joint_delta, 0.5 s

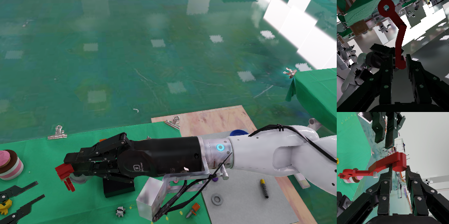R joints 88 -51 -99 52 8 -68 -111, 428 60 396, 14 99 -9, 26 5 96, 22. L joints -64 22 96 -68 -26 70 -93, 393 131 374, 50 -86 -9, 79 41 45, 21. Camera 220 -48 763, 63 -19 -75, -20 -98 7

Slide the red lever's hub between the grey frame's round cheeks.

R516506492497425486388487 L500500501500500501500501
